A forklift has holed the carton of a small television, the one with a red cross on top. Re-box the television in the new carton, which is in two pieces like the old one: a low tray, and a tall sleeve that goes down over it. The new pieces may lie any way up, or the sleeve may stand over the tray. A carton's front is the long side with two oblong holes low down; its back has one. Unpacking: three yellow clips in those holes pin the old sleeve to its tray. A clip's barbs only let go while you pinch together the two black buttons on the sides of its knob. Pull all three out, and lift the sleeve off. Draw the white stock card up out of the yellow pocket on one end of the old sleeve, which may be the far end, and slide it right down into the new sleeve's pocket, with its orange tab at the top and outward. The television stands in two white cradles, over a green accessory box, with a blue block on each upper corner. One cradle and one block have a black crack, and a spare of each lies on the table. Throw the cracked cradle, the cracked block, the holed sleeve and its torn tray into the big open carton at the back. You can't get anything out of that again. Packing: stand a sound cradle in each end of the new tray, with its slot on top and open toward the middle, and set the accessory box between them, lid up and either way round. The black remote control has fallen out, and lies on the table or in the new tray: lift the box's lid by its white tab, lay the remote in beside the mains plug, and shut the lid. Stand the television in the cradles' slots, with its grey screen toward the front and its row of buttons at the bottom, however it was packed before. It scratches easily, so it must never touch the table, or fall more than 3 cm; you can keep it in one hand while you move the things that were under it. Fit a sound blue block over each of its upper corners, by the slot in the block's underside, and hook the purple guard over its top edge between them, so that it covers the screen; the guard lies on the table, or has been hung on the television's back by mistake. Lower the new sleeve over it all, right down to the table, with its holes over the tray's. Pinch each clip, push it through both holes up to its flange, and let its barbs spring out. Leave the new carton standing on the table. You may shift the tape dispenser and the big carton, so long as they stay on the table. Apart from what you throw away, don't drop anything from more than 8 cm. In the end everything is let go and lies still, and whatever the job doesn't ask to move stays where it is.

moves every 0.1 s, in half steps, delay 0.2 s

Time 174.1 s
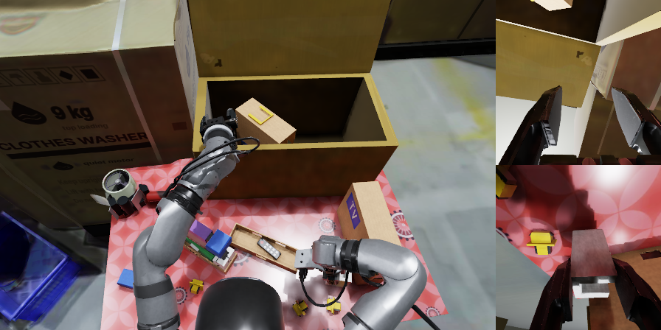C556 R551710301524597495519501598039e562636286 L477639380491532594404522483050e458626293

R479492514500470500490 L495544430462482484500
R473492517502464502490 L495546428462482482500
R472492517502462502490 L497548428462482482500
R470490517500460500490 L495548428462482482500
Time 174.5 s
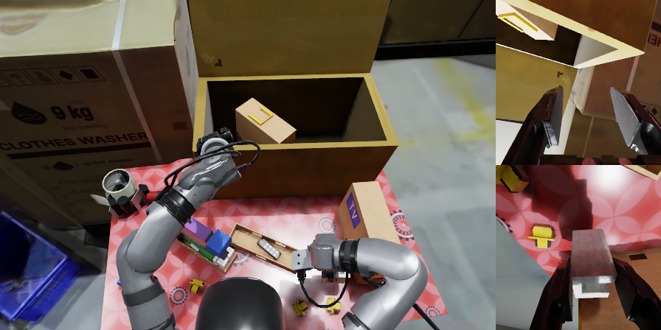C556 R548707301524597497505502600039e561633286 L474647367482553583410525465049e453623291

R468490517500458500490 L497550428462482484500
R468490517502456500490 L495550428462480484500e476508498
R466490517502456502490 L495550428462480484500e478510498
R465488515500454502490 L497550430462482482500
